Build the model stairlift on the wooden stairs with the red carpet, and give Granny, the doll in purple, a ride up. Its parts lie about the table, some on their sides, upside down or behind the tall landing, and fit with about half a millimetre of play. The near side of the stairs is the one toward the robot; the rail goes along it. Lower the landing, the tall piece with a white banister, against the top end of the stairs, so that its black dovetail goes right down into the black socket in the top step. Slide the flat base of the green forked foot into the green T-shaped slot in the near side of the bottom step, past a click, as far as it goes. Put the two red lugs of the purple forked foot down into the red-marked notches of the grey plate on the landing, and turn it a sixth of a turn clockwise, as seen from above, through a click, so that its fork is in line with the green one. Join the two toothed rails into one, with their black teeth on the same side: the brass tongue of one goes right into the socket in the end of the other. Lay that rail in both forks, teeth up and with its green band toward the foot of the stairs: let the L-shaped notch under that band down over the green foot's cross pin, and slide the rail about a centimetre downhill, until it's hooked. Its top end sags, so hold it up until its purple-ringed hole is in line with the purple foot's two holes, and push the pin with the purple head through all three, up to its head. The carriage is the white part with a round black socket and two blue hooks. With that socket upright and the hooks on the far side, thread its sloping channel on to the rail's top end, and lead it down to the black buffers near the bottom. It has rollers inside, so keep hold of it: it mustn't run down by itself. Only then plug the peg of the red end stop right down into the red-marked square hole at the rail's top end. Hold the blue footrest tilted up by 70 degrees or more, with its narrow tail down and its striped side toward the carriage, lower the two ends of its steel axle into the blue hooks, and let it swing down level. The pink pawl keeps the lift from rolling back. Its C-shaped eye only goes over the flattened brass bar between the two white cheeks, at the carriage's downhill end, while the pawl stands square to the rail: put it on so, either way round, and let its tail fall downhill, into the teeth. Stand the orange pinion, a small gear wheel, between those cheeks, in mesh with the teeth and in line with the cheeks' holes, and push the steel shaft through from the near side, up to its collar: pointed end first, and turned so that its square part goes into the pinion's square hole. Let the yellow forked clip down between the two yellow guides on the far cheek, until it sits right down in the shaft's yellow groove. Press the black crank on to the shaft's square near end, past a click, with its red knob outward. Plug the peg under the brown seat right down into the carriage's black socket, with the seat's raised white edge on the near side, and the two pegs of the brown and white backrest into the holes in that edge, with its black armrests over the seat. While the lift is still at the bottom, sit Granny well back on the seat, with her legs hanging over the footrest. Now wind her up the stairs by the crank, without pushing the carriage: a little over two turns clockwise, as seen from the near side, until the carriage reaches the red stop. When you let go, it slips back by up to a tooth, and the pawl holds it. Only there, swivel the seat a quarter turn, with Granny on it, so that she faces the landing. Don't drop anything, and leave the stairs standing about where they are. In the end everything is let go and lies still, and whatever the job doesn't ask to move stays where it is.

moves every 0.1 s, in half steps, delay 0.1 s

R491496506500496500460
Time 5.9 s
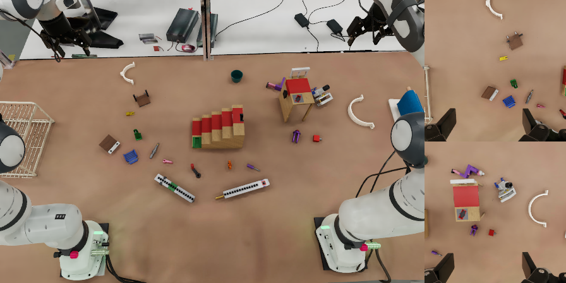C564 R630683437498600498600502508088e628636322 L376689431505600497600495501087e365636315

R484492514500490500460
R469512528500474500460
R456532541502462501463
R449548549502452501478
R450556552503448499487
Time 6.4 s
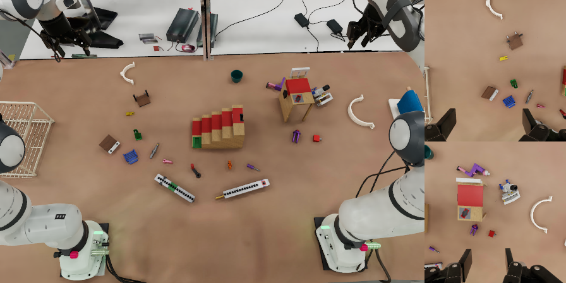C564 R626685439498600498598503520042e628637324 L376689431505600497600495501087e365636315

R455556547503446499500
R458552542503446499500
R463548538503446499500
R467546536504444498500
R468544534504444498500
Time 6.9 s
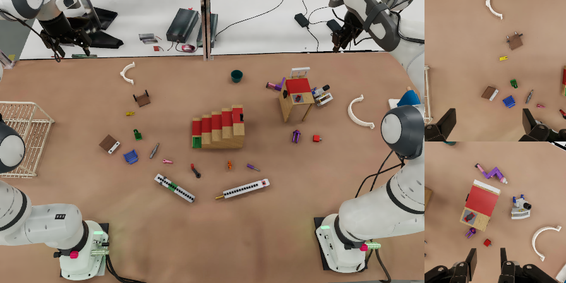C564 R616698447497600498584504554035e626640331 L376689431505600497600495501087e365636315

R468544534504444498500
R469544532504446498500
R469544532504446498500
R468546534503446495500
R468546534503444495500
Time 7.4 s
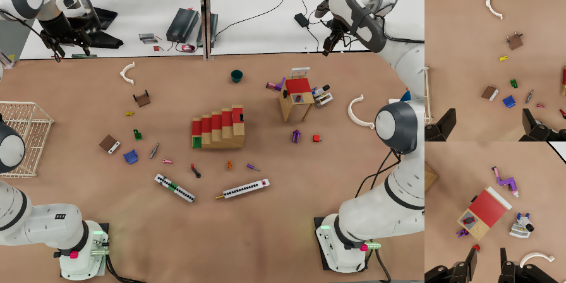C564 R610707452497600498561503579035e625643335 L376689431505600497600495501087e365636315

R465546535504444498500
R466546538504444498500
R466546540504444498500
R465546542504446498500
R461548544504446498500
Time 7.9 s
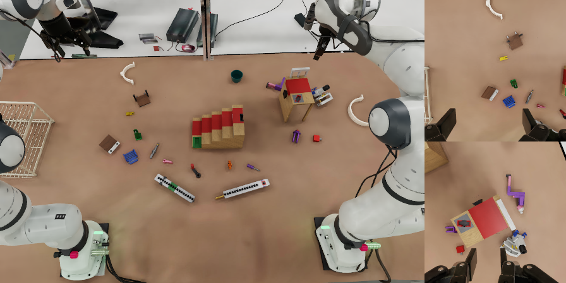C564 R603717457498600498530502595035e623646341 L376689431505600497600495501087e365636315

R459552548504444498500
R460554546504448498500
R466550545502456497500
R471542541502464497500
R479528534504474498500
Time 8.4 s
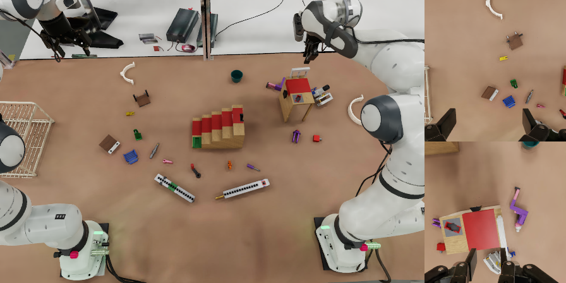C564 R597728462499600498500502600035e622651346 L376689431505600497600495501087e365636315

R485522528504482498500
R492518521504488498500
R494514517504492498500
R495514516504494498500
R495514511503494499500
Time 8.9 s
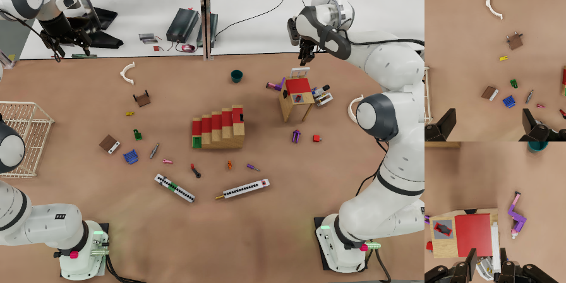C564 R595733465499600499494501600035e621653350 L376689431505600497600495501087e365636315

R497516510501494498500
R495516509501494498500
R495514509502494497500
R496508507504496498500
R496502507
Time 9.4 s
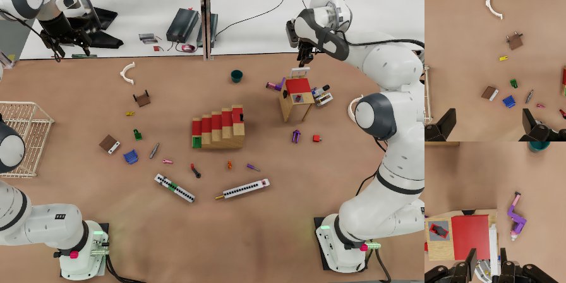C564 R595736466499600498493502600035e621654351 L376689431505600497600495501087e365636315

R497498505
R498498503
hold
hold
hold
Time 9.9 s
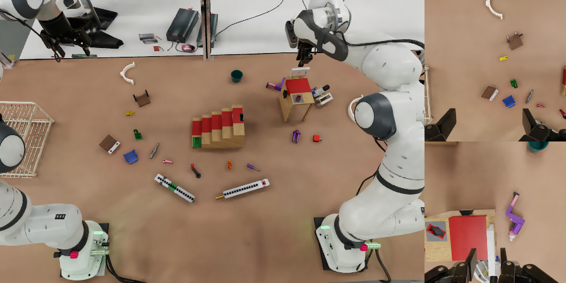C564 R594736466500600500492500600035e621654351 L376689431505600497600495501087e365636315

hold
hold
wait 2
R501514498
R499530497
R499542497500498500500
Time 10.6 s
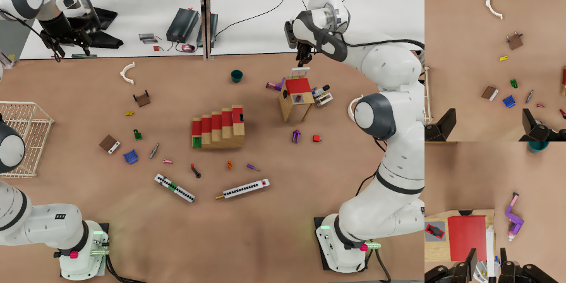C564 R594737467500600500491500600035e621654351 L376689431505600497600495501087e365636315

R499546497
R499538497
R500532500
R501526503
R500524504
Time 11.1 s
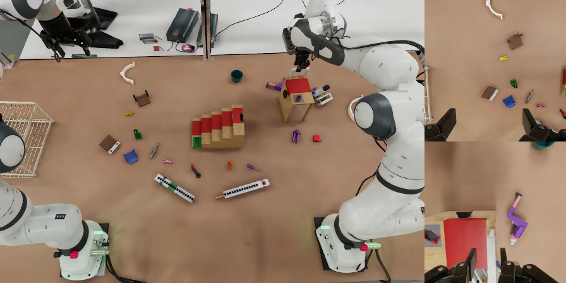C564 R594744466500600500490500600035e621655351 L376689431505600497600495501087e365636315

R501522505
R501522505
R501522505
R501518505
R501516505
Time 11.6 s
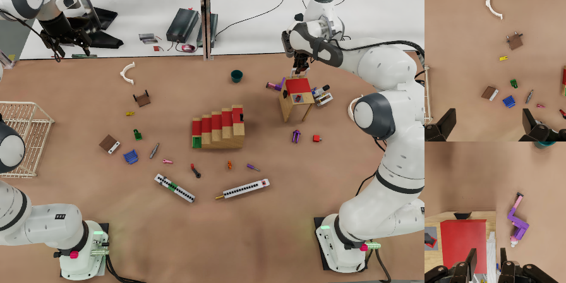C564 R594747465500600500490500599035e620655351 L376689431505600497600495501087e365636315

R501514505
R501510505
R501508505
R503506507
R503504507
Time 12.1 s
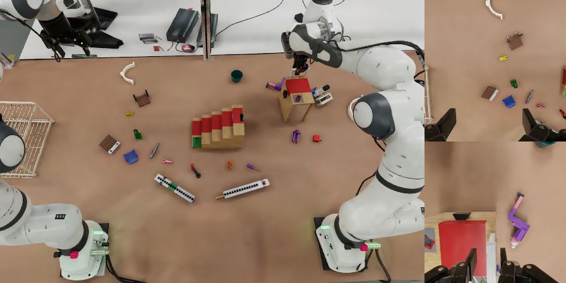C564 R594749465500600500490500599035e620655352 L376689431505600497600495501087e365636315

R503504507
R503502507
R503500507
R502498504
R501498505
R500498504
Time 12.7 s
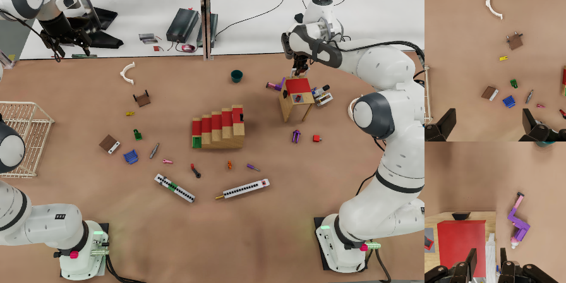C564 R594750466500600500490500600035e621656352 L376689431505600497600495501087e365636315

R500498504
hold
hold
hold
hold
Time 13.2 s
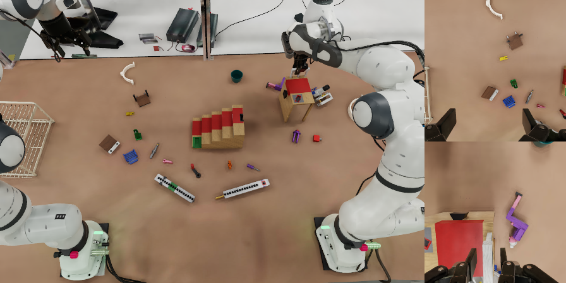C564 R594750467500600501490499600035e621656352 L376689431505600497600495501087e365636315

hold
R500500496
R500500496
R500500496
R500498496
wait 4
R498498499500500500466
R498498499500500500466
R498498499500500500466
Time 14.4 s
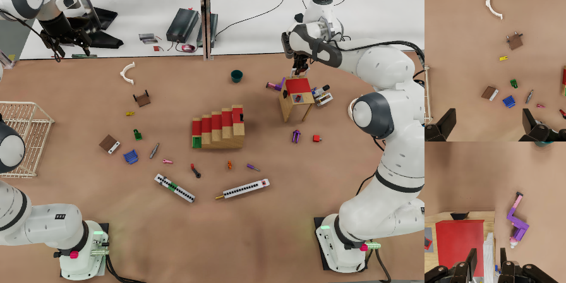C564 R594750466500600500490500600026e621656352 L376689431505600497600495501087e365636315

R498498499500500500482
R498498499500500500488
R498498499500500500488
R498498499500500500488
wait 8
R500494500
R500488500
R503478499
R503472499
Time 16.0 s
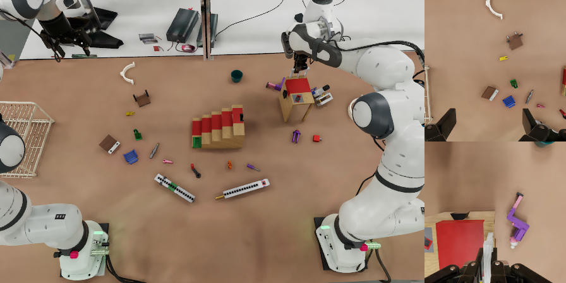C564 R594749466500600500490500600013e620656352 L376689431505600497600495501087e365636315

R501464498
R501460498
R501456498
R499454497
R499466497
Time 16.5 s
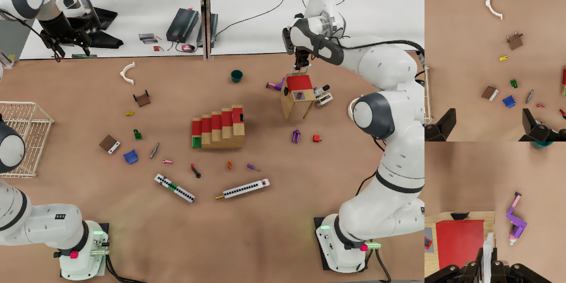C564 R594744466500600500490500600013e620655352 L376689431505600497600495501087e365636315

R499478497
R499490497
R499496497
hold
hold
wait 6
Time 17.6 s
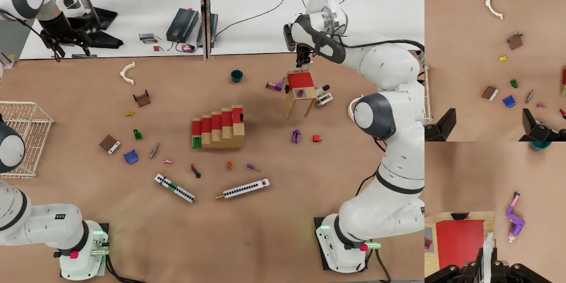C564 R594740466501600500490500600013e620654351 L376689431505600497600495501087e365636315

hold
R489488491
R482476484
R460472466
R443474451500502500490
R450484455
R443492447499506497490
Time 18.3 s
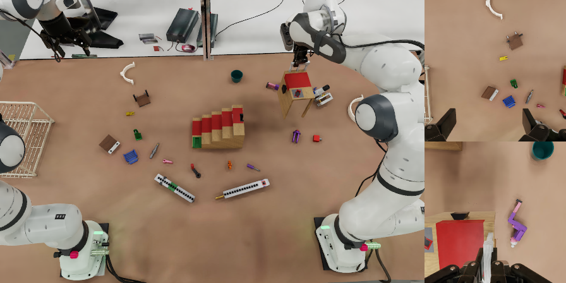C564 R588736463499600500489500599013e620653348 L376689431505600497600495501087e365636315

R441498443501506498490
R439500442501506498490
R433498441503506499490
R430498441503506499490
R431496444504508500490
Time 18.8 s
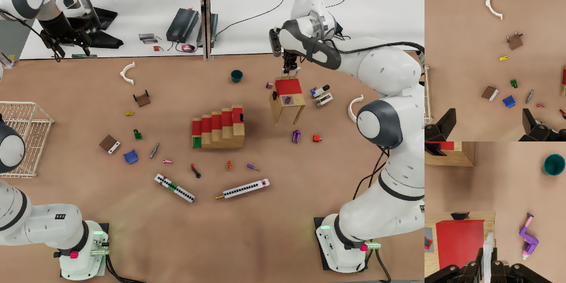C564 R574734451500600498491502600013e616648342 L376689431505600497600495501087e365636315

R431498444504508500490
R429498443504508500490
R433498448504506500490
R432498447504506500490
R431498449504506500490
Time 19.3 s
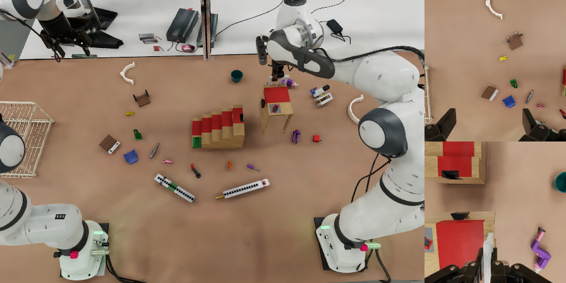C564 R562734441500600498494502600013e614645337 L376689431505600497600495501087e365636315

R442500460503506502490
R448502466503506502490
R455504475503504502490
R459504480504504500490
R468504487506504501490
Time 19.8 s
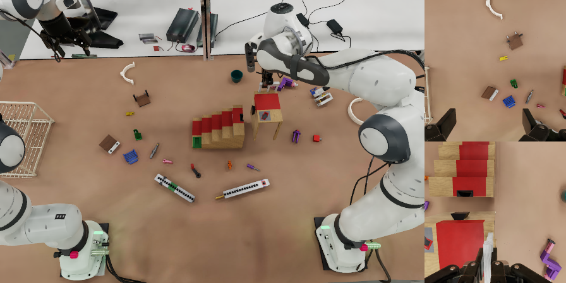C564 R551733432500600497495503600013e612643333 L376689431505600497600495501087e365636315

R471506494506504501490
R475510499506504501490
R478510501
R478512501
R481510505
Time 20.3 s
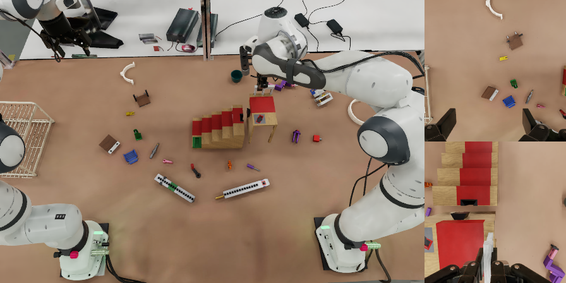C564 R547735430500600498496502600013e611643333 L376689431505600497600495501087e365636315

R480512506
R480514509
R479516511
R483514513
R484514514
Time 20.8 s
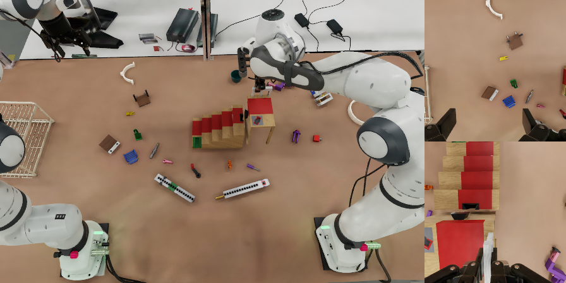C564 R544735428500600498496502600013e610643333 L376689431505600497600495501087e365636315

R488512516
R488512516
R490512517
R490512517
R491512515
R495510511
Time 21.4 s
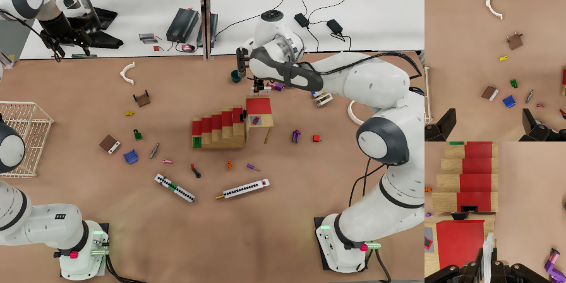C564 R543736429499600499497501600013e610643333 L376689431505600497600495501087e365636315

R499504509
R502500508
R503496507
R503494507
R501494505
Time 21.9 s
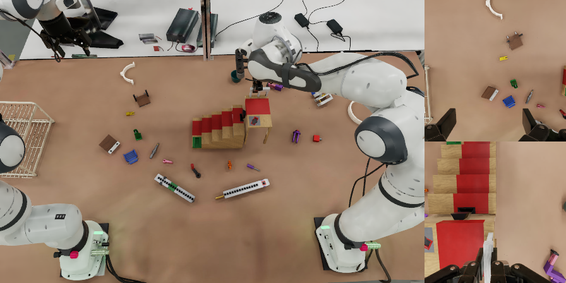C564 R543738430500600500497500600013e609644334 L376689431505600497600495501087e365636315

R501496503
hold
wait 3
R498504499
R494510499496500500490
R493510500
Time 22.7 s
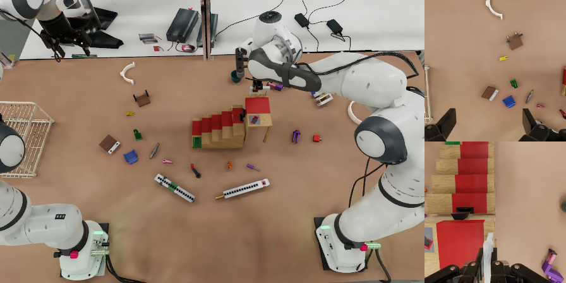C564 R543737430500600501497499600013e609644334 L376689431505600497600495501087e365636315

R493512500
R495512501
R497510501
R498508499
R498504499
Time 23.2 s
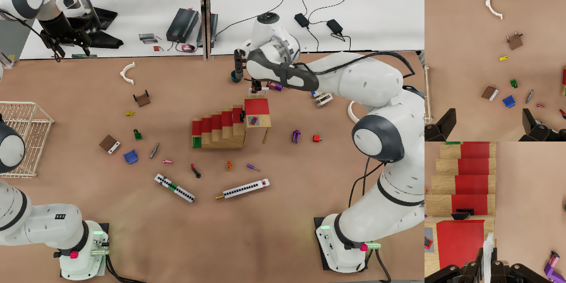C564 R542739431500600499497501600013e609645335 L376689431505600497600495501087e365636315

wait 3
R497502501
hold
R497504501
R499504502
R499506502
R499506502
R499508502
R499508502
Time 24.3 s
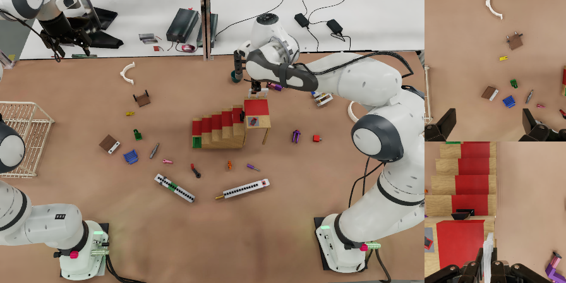C564 R542740430500600498497502600013e608646336 L376689431505600497600495501087e365636315

R499510502
R499510502
R499508502
R499506502
R500504500
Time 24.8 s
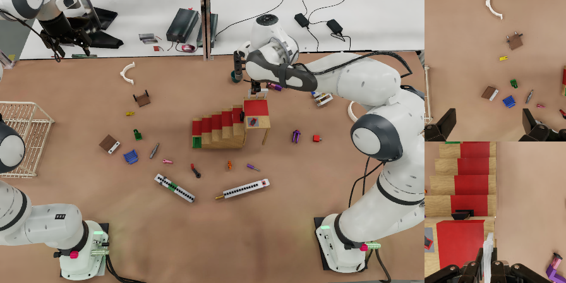C564 R541741430500600498497502600013e608646336 L376689431505600497600495501087e365636315

R500504500
R500504500
R500504500
hold
hold
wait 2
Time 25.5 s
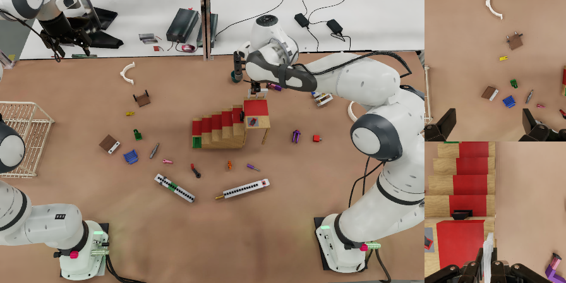C564 R541742431500600499497501600013e608646336 L376689431505600497600495501087e365636315

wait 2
R494508499501502503490
R488518497
R488526497
R487530499
R488530500
R490528501
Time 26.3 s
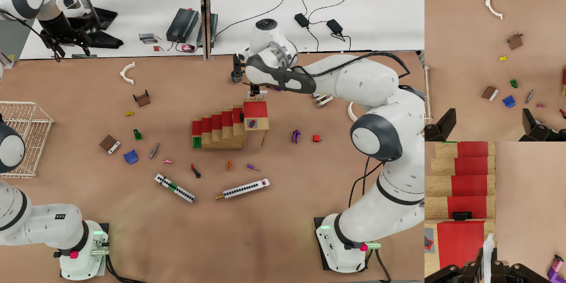C564 R541746430499600499498501600013e608646336 L376689431505600497600495501087e365636315

R492522502
R492520502
R492522502
R492524502
R492526502
R493530503
R495532501
R495534501
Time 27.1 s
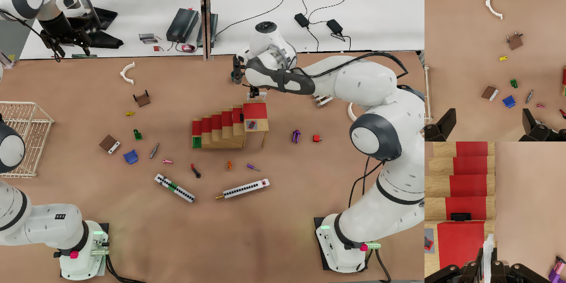C564 R541747430499600499498501600013e608646337 L376689431505600497600495501087e365636315

R495532501
R495530501
R492520502
R490512501
R490510501
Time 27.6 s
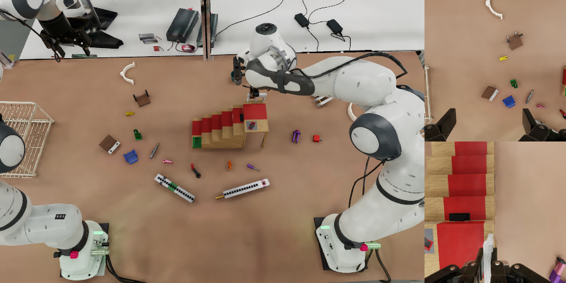C564 R541749430499600500498500600013e608646337 L376689431505600497600495501087e365636315

R490508501
R490508501
R490508501
R490508501
R490508501
R490508501
R490506501
R493504500499500502518 L505500496500502500460
R497502501500500500518 L510500492500504500460
R497500501500500500518 L518526485502512501460
R498498499498500499509 L527554479502520501473
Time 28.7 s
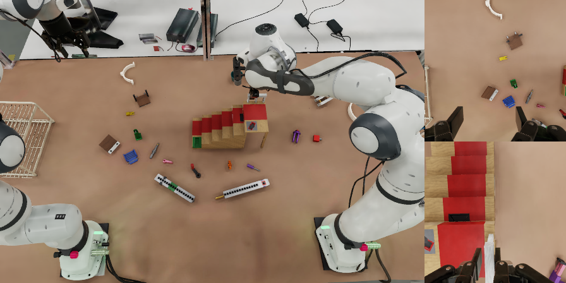C564 R540750430498600500498500600031e608647337 L377690431505600497600495500056e366636315

R504494500 L523556477502520501488
R506486501 L524568468502524501500
R507480504 L523572462504528500500
R507476504 L522572460506530501500
R508466502 L525578455506534501500
